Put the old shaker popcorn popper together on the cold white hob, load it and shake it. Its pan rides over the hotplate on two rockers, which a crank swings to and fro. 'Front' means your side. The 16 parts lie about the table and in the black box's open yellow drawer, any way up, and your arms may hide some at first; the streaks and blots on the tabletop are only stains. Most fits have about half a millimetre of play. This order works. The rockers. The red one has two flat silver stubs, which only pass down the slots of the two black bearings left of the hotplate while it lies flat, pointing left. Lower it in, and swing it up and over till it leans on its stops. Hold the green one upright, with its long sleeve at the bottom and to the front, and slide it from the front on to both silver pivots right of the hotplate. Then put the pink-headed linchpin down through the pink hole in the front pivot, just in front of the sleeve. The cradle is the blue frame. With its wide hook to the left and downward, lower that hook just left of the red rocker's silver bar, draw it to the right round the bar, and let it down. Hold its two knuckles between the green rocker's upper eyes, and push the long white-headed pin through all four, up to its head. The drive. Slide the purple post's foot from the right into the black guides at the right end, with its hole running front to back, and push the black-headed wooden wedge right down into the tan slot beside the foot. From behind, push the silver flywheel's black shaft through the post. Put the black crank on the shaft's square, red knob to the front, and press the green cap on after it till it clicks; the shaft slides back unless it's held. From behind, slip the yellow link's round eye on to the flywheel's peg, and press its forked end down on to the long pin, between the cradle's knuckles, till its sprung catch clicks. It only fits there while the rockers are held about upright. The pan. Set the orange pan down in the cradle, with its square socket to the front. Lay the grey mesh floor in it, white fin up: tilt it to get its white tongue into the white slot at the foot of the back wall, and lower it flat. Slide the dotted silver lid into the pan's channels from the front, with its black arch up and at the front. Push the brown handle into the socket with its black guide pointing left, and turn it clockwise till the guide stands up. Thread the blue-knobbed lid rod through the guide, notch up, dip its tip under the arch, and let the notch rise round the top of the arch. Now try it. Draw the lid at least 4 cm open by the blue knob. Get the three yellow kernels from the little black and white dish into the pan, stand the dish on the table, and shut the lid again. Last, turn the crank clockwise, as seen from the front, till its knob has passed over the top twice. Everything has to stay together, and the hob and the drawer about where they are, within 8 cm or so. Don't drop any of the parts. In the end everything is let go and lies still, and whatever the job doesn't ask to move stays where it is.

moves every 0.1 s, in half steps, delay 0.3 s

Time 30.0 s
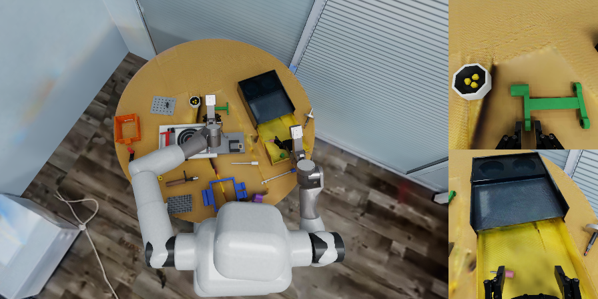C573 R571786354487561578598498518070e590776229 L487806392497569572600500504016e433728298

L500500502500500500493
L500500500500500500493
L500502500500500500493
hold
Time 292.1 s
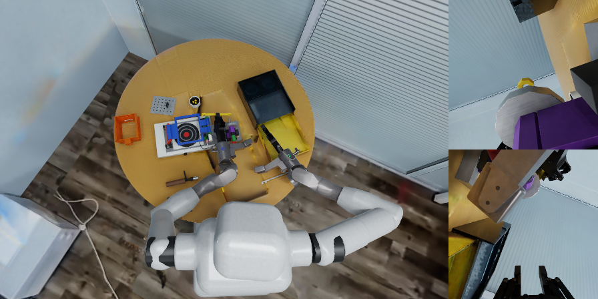C573 R544771359450511586465407491025e637730261 L494779379482500598468595494010e444771262

L500508502e523510480
L498510500
hold
hold
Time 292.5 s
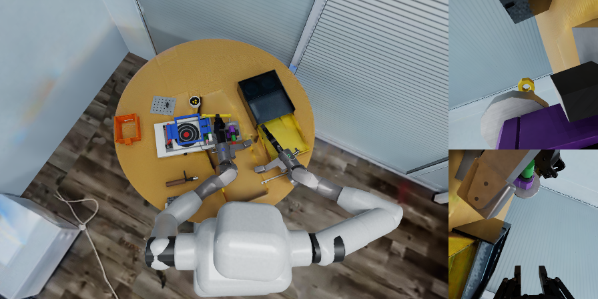C573 R544771359450511586465407491025e637730261 L493782378482500598468595494010e448774258

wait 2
R478490496484500503500
R454478493470500506500
R435460489467496510500
R435464489467496510500
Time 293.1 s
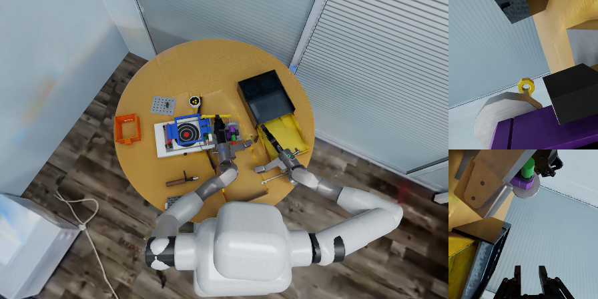C573 R544772359451513586464407494025e637730261 L493783378481501598469595493010e449774257

R437470490467496508500
R435474489467496508500
R434476491467498508500
R436480492467498508500
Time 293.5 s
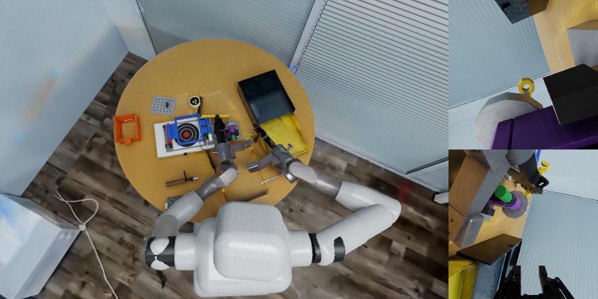C573 R534768358450533580469407519025e635729266 L493783379481501598469595493010e449774257

R436482492467498508500
R440488494467498508500
R438490494467498510500
R440494496467498508500
